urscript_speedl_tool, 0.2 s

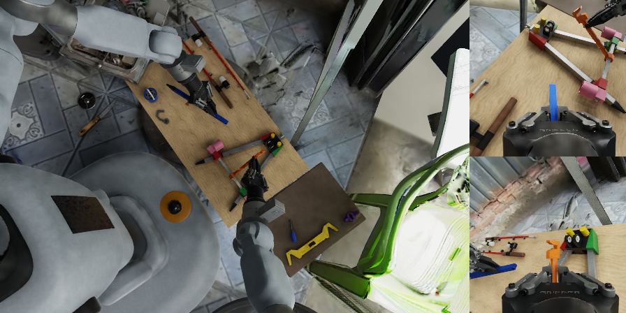R 67 1182 246, 2 51 86, 71 59 -37, 9. L -63 1201 405, 43 81 -41, -45 -20 -87, 12. Camera 1424, 0 98 21, 100 0 0

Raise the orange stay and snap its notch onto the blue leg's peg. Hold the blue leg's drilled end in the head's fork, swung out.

speedl(in_tool([0.007, -0.047, -0.049, 0.08, 0.53, -0.49]), a=5) # right
rq_move(255) # right
speedl(in_tool([0.118, 0.032, 0.042, 0.21, -0.24, -0.59]), a=5) # left
rq_move(255) # left
